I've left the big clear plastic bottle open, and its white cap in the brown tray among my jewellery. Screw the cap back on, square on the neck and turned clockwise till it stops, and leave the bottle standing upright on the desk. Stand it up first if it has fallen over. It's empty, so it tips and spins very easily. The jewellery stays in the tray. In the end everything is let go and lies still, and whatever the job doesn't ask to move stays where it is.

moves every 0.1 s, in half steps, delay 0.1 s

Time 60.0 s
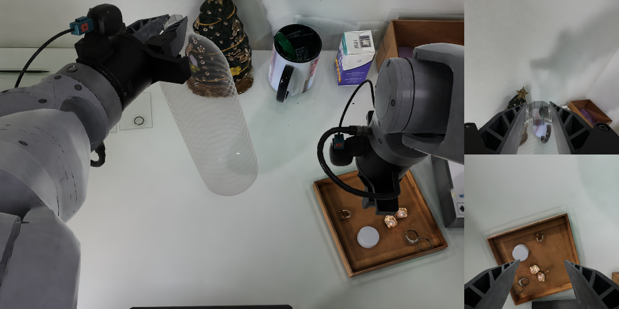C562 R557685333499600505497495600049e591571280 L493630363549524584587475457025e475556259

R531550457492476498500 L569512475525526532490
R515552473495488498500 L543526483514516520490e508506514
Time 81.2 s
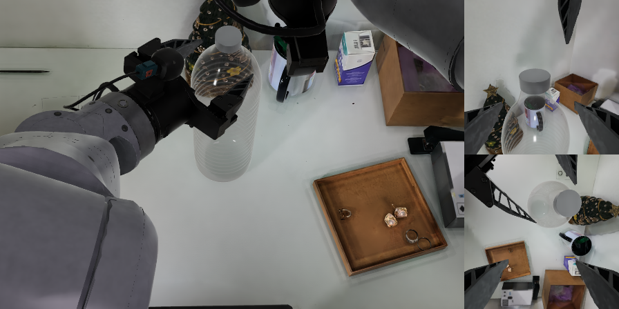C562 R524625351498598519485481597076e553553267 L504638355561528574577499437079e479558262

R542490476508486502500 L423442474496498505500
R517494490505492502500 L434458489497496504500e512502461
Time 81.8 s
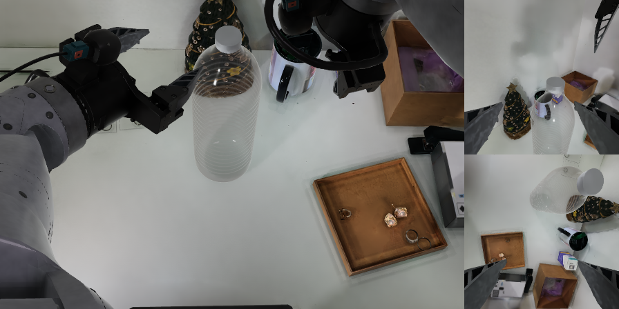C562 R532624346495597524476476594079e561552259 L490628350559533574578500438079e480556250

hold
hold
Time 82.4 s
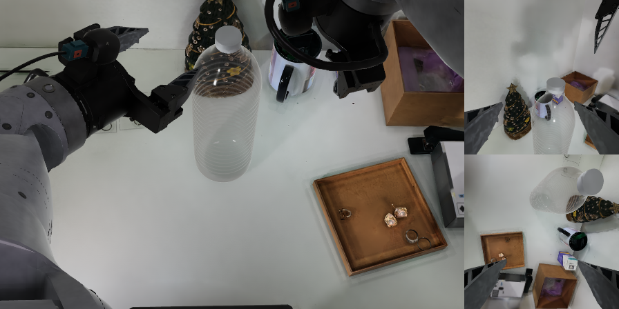C562 R532624347495597524475475594079e561552259 L490628350559533574578500438079e480556250

hold
hold
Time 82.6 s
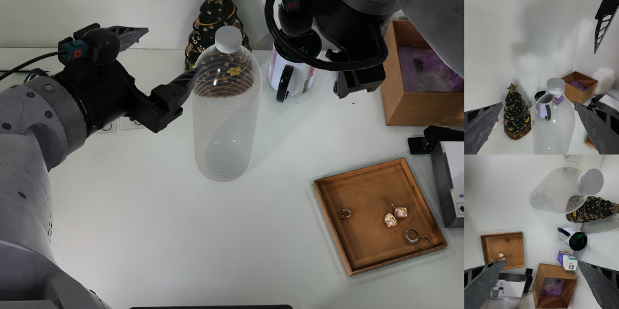C562 R532624347495597524475475594079e561552259 L490628350559533574578500438079e480556250

hold
hold
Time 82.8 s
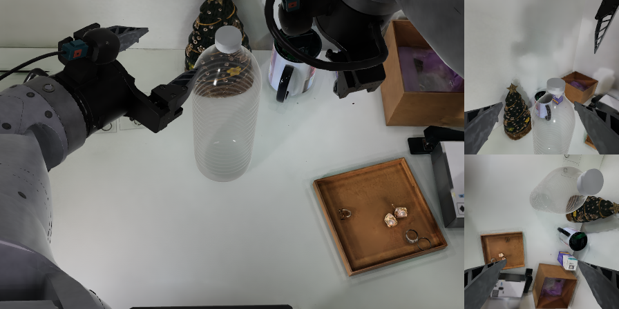C562 R532624347495597524475475594079e561552259 L490628350559533574578500438079e480556250

hold
hold
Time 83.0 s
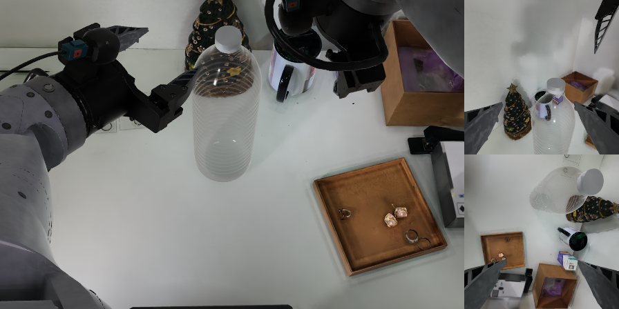C562 R532624347495597524475475594079e561552259 L490628350559533574578500438079e480556250

done
